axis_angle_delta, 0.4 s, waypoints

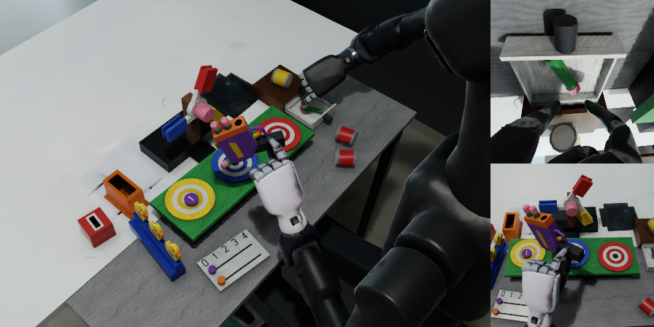R 516 -256 44, 54 11 -84, -6 99 9, 26, tips 12 97 168, 13 142 186, -2 93 119, -22 96 123, -41 100 123. L 381 44 222, 78 -62 6, 1 11 99, 28, tips 31 107 165, 32 157 173, 30 105 106, 50 108 102, 68 113 99. Camera -67 579 1036, 43 -45 -78, -72 -70 0

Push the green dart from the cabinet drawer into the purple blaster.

right position: 0.4 0.5 -1.5; rotation: 0.27 -0.02 0.96 1.6; gripper: 3.3; thumb: 0.0 0.1 0.0; index: 0.0 0.0 0.0
left position: 0.0 0.0 0.0; rotation: -0.29 -0.37 0.88 0.1; gripper: 0.4; thumb: 0.0 -0.1 0.0; index: 0.0 0.0 0.0
